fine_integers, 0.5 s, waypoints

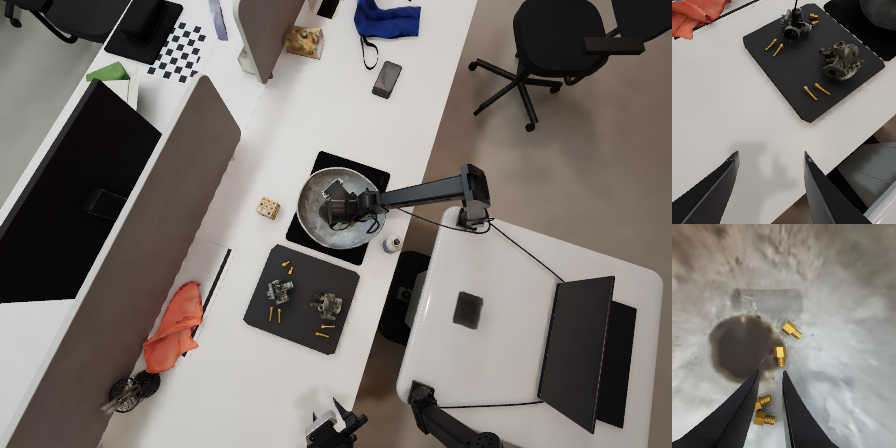R 431 -184 54, 35 -23 -91, -45 -89 5, 23. L 286 377 168, 54 -39 -74, -58 -81 0, 59. Camera 378 61 967, 6 -19 -98, -94 -34 1
43091,-18372,5403,28567,-6651,5971,2339,28626,37712,16824,26147,-8397,10029,5945

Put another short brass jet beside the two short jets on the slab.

42984,-18821,5251,28297,-6686,5944,2289,28637,37715,16850,26151,-8396,10014,6020
